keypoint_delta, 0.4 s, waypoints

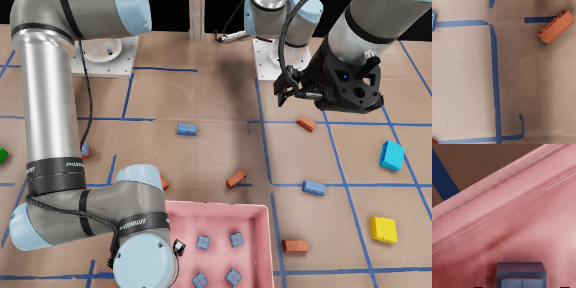R -78 686 22, -1 100 0, 52 0 86, 50. L 204 400 329, -6 99 15, -100 -6 2, 88. Camera 714, 5 87 49, 100 -6 0

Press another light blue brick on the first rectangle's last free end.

R500510500497501496502500504 L500500500496500500504500500
